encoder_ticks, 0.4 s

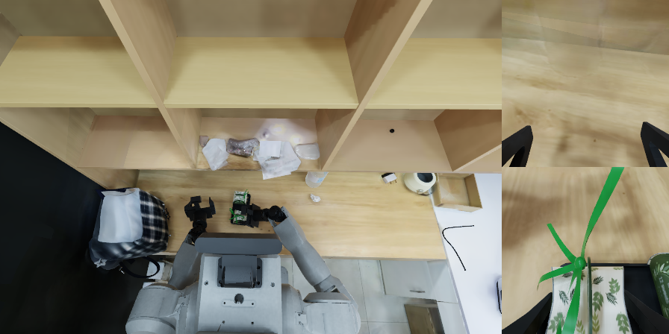R joints 5 -24 30 108 11 -22 57, 376 43 45, 7 82 -57, 100 -8 0, 56. L joints -29 17 -9 -130 25 34 -34, 428 237 125, 86 17 -49, 19 -98 -1, 88. Camera 76 -32 1280, 42 3 -91, 3 -100 -1
2106,1774,2384,3282,2177,1798,2701,56,1720,2237,1943,572,2335,2430,1659,88

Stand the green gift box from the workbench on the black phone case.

2104,1780,2390,3273,2181,1802,2697,33,1719,2239,1950,571,2341,2432,1662,89
